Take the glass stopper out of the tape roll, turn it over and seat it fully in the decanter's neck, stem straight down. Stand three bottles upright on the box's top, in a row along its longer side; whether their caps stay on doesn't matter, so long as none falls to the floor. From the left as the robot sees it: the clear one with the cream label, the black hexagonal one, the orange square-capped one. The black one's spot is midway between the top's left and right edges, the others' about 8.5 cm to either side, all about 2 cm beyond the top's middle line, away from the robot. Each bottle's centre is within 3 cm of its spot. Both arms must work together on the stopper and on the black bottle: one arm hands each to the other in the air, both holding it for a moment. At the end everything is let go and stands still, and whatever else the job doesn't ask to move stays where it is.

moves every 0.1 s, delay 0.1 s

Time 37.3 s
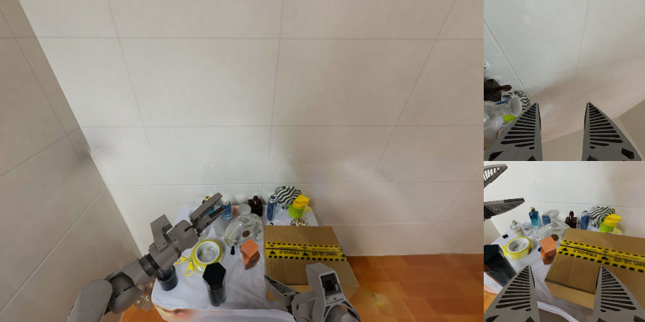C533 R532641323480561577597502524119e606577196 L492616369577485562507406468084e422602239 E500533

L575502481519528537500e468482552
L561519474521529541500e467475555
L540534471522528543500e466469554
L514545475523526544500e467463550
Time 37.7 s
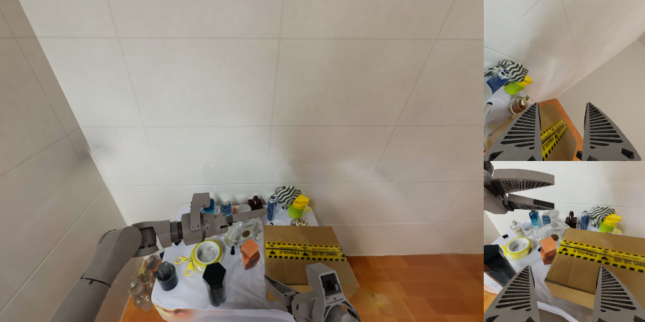C533 R532641323480561577597502524119e606577196 L521624356594522525534431436084e411593258 E500533

L487553482524524544500e469459545
L465551491522521541500e472458537
L451544499520517537500e475458529
L444534505518514533500e478461522
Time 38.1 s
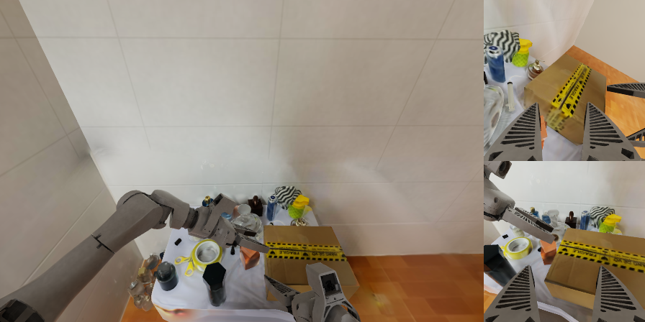C533 R532641323480561577597502524119e606577196 L512647348573567512536476410084e401579273 E500533

L445525510515511527500e482467515
L456515510511508519500e487475510
L472507507506504511500e492484505
L487501504503502504500e496492502
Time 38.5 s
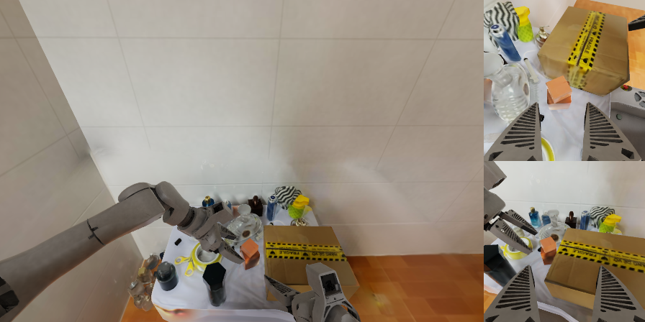C533 R532641323480561577597502524119e606577196 L495655350553583516529500404084e396569278 E500533

L495499502
L498499501
hold
L498500501
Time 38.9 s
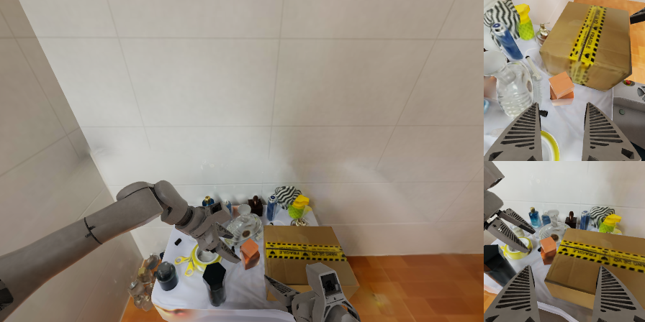C533 R532641323480561577597502524119e606577196 L494655351553583516528501404084e395568278 E500533

L498500501
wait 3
L503505501500500501505
L506510502500500501505
L509511503
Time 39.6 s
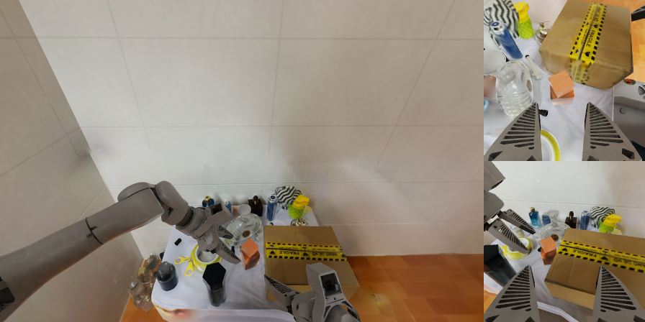C533 R532641323480561577597502524119e606577196 L495657351552584516528501404087e396569279 E500533

L509511504
L510512504
L508509504
L508509504
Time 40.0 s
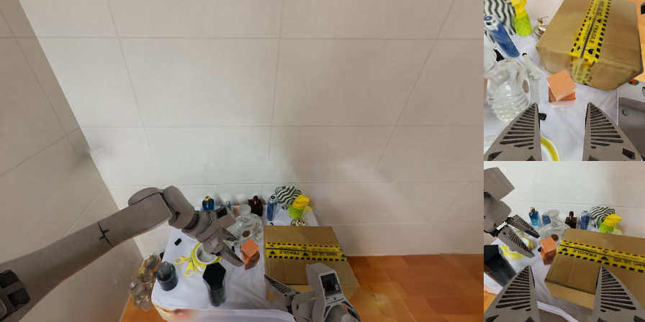C533 R532641323480561577597502524119e606577196 L498662352552584516528501404088e399571281 E500533

L508511504
L509511503
L509511503
L509510503
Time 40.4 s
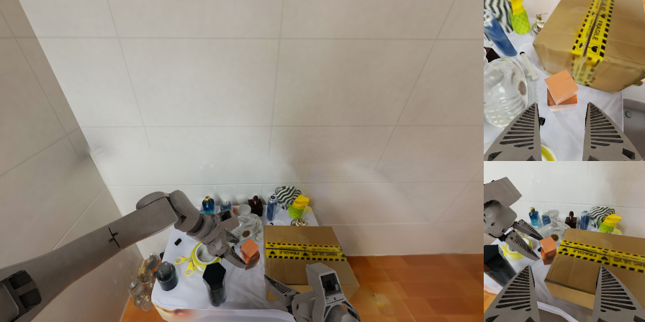C533 R532641323480561577597502524119e606577196 L501667353552584516528501404088e401574282 E500533

L508509503
L507508503
L506507503
L506506503
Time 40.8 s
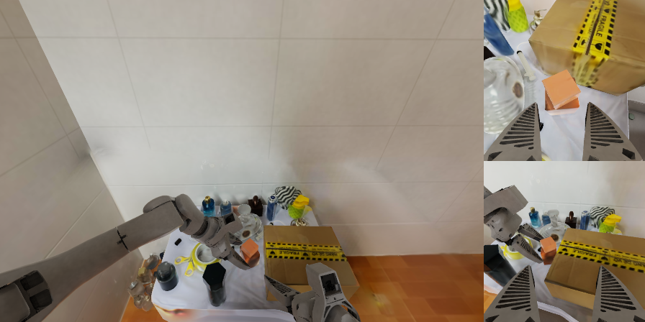C533 R532641323480561577597502524119e606577196 L503670353552584516528501404088e404575283 E500533

L505505502
L504502502500499499493
L502501501500499499493
L502500500500500500486
